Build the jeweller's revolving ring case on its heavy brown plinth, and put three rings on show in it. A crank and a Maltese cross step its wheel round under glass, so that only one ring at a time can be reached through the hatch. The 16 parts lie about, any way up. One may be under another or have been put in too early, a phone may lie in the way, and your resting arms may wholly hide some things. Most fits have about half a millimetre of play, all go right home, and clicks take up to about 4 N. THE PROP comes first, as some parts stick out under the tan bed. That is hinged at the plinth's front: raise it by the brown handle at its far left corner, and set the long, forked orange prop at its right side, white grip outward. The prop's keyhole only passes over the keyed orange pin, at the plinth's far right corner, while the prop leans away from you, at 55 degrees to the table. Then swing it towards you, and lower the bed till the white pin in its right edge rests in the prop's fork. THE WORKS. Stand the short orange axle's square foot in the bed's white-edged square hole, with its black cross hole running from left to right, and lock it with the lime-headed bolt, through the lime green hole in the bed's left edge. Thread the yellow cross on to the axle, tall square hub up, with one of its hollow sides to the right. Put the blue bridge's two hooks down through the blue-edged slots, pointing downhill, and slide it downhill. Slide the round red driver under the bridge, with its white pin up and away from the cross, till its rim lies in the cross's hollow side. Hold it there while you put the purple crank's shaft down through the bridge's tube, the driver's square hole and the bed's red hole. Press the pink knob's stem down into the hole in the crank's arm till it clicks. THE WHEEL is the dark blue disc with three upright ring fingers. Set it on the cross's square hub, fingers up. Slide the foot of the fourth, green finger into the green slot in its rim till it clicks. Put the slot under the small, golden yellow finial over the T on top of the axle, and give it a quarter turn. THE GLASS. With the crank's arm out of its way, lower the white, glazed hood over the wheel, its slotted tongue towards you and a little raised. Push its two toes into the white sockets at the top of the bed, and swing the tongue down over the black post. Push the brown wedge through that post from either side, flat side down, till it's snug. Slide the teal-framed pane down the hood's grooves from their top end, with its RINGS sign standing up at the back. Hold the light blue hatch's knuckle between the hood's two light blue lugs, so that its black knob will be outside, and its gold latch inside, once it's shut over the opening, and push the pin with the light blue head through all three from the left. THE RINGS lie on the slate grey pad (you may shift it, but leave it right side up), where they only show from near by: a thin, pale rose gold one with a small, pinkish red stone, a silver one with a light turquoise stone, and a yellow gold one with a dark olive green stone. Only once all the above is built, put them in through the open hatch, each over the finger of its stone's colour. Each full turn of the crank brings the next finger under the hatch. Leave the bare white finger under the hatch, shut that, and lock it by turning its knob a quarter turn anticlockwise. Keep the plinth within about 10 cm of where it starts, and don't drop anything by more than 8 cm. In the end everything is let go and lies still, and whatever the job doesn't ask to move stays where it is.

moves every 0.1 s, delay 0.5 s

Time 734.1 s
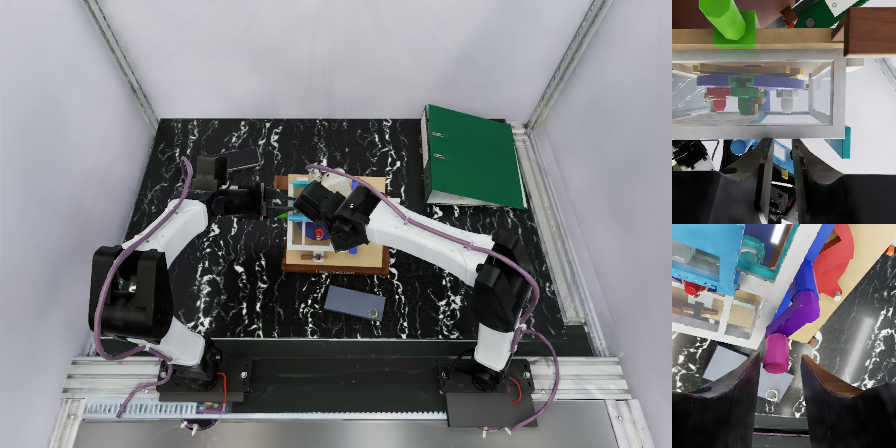C559 R509702362503582557589472535033 L473698384572558539504441581016

R499502506498431452500
R496499506498431454500
R494496506499431456500
R492494504498430457500
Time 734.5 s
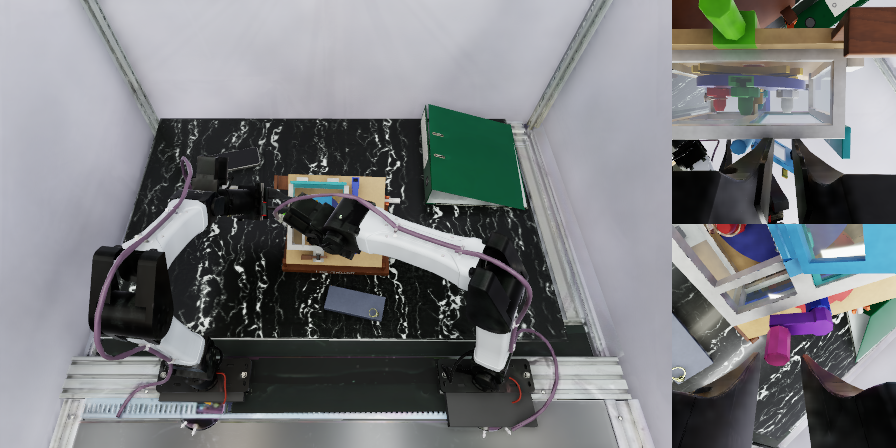C559 R510701362503582558532445577033 L473698384572558539504441581016

R491493503497430458500
R490493503498448470500
R490494503499466483500
R490495502500481494500
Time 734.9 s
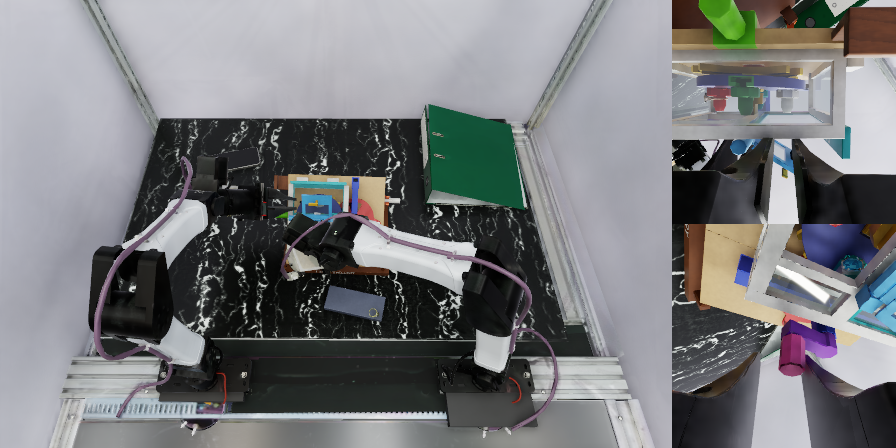C559 R511703363507582556455452575033 L473698384572558539504441581016

R493497501500490499500
R495497500500494501476
R496497500500496503476
R496497500499497503483
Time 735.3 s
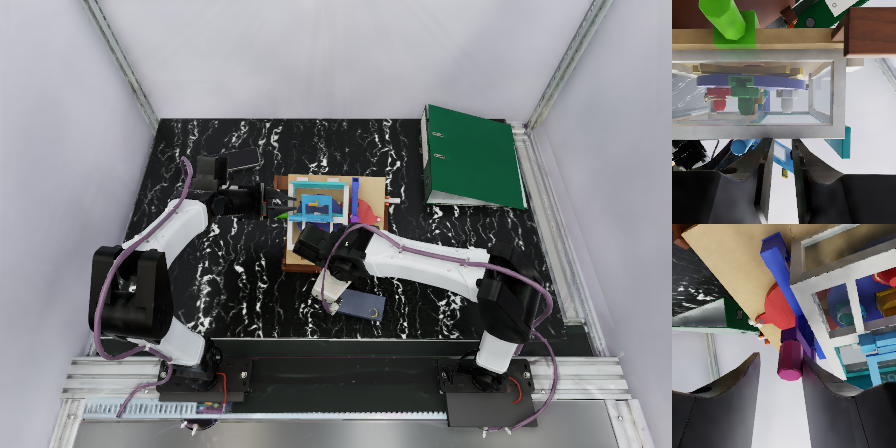C559 R511702363507582556409482537033 L473698384572558539504441581016

R497499499499498503494
R496499499499499503494
R497500499499500502494
hold
